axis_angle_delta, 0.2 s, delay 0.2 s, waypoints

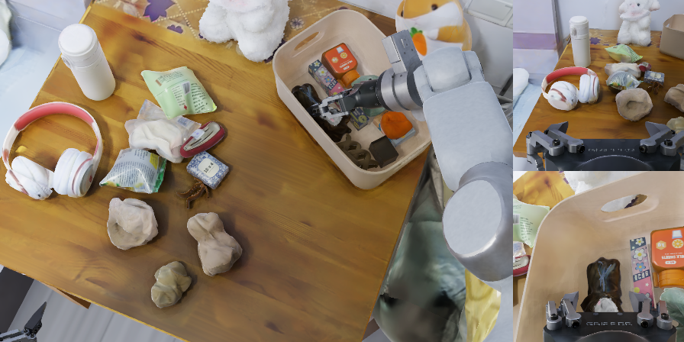R 702 -107 42, 21 59 -78, 59 -71 -38, 68. L 302 347 188, 79 -20 -58, -24 -97 0, 102. Camera 148 -17 1156, 35 2 -94, 5 -100 0

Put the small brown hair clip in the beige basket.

right position: -0.5 -0.5 1.0; rotation: -0.45 -0.82 -0.35 0.7; gripper: 6.9
left gripper: 10.2
